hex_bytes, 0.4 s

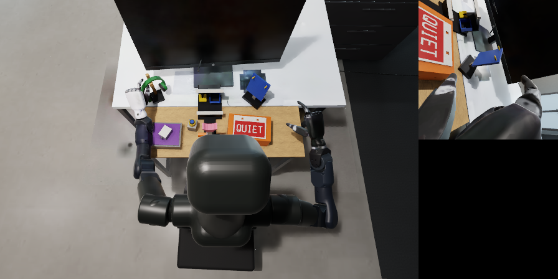R 346 890 409, -58 38 72, 20 -79 57, 93, tips 18 66 175, 19 174 184, 0 92 117, -19 97 119, -36 103 117. L -324 952 603, 28 2 96, -32 -94 11, 35, tips -3 92 164, -3 146 176, 10 97 113, 24 100 112, 41 104 109. Camera 1138, -1 95 31, 100 1 0

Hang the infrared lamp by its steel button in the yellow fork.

8008008008008008001168008008008008008008008008008008008008008008006C37B85BA8E3788A484B77E877D81D7EB898807800800800800800800800800800
